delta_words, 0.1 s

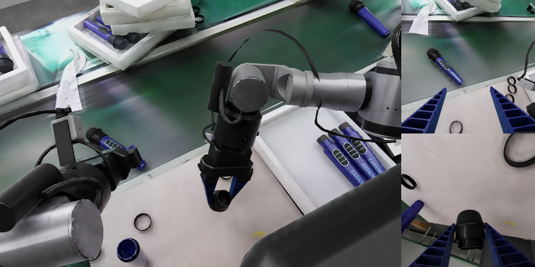R 44 672 222, -20 86 -47, 93 32 18, 51. L -174 530 273, 2 63 77, 95 -26 19, 74. Camera 751, 0 86 51, 100 0 0

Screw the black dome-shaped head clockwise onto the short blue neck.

R left 6 up 29 tipaway 6 ccw 11 tipleft 19 close 40 L right 7 up 2 near 12 tipnear 2 cw 7 tipright 13 close 2
